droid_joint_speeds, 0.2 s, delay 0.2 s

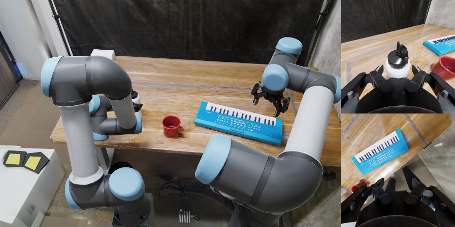R joints -205 -117 117 -89 -90 17, 323 -255 291, -2 1 -100, -67 -74 1, 85. L joints -171 -65 138 -210 -125 28, 503 321 111, 68 -48 -56, -57 -82 0, 85. Camera -444 61 1060, 68 6 -73, 8 -100 0

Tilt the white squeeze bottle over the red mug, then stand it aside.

[0.00, 0.00, 0.00, 0.00, 0.00, 0.00, 0.00, 0.00, 0.00, -0.01, 0.00, 0.00, 0.00, 0.52]
